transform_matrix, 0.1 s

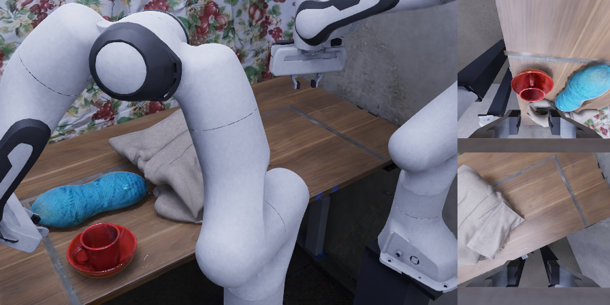R 380 -219 328, 0 0 -100, -42 -91 0, 36. L 395 523 192, 4 -70 -71, 100 5 1, 34. Camera -455 628 856, 69 -49 -54, -58 -82 0
right matrix: 0.908 -0.419 0.004 0.380 -0.419 -0.908 -0.002 -0.219 0.005 0.000 -1.000 0.328; gripper: 0.036
left matrix: -0.028 0.999 0.042 0.395 0.711 0.049 -0.701 0.523 -0.702 0.011 -0.712 0.192; gripper: 0.034

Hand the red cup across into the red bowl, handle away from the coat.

right matrix: 0.908 -0.420 0.003 0.380 -0.420 -0.908 -0.002 -0.219 0.003 0.000 -1.000 0.329
left matrix: -0.040 0.999 0.029 0.392 0.713 0.049 -0.699 0.521 -0.700 -0.008 -0.714 0.195; gripper: 0.035
